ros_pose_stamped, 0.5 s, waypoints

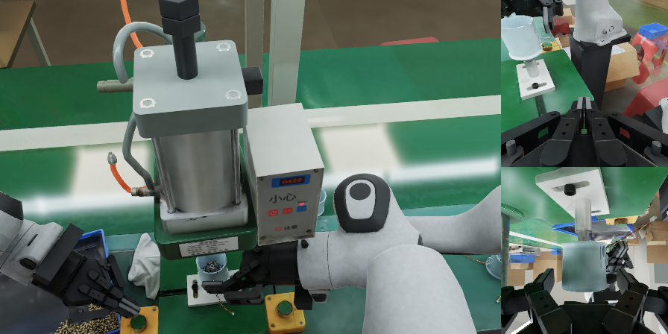R 241 -2 167, 25 92 -31, -96 26 1, 75. L 200 148 121, -36 -77 -53, -91 42 0, 1. Camera -147 -20 844, 66 -8 -75, -12 -99 0
right_pose: {position: {x: 0.2405, y: -0.0024, z: 0.1670}, orientation: {x: -0.489, y: 0.645, z: 0.359, w: 0.466}}
right_gripper: {position: 0.0750}
left_pose: {position: {x: 0.1995, y: 0.1482, z: 0.1214}, orientation: {x: 0.472, y: -0.738, z: 0.259, w: 0.407}}
left_gripper: {position: 0.0014}

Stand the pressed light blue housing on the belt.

right_pose: {position: {x: 0.2415, y: -0.0026, z: 0.1678}, orientation: {x: -0.487, y: 0.643, z: 0.359, w: 0.469}}
right_gripper: {position: 0.0708}
left_pose: {position: {x: 0.2000, y: 0.1483, z: 0.1214}, orientation: {x: 0.472, y: -0.738, z: 0.258, w: 0.407}}
left_gripper: {position: 0.0000}
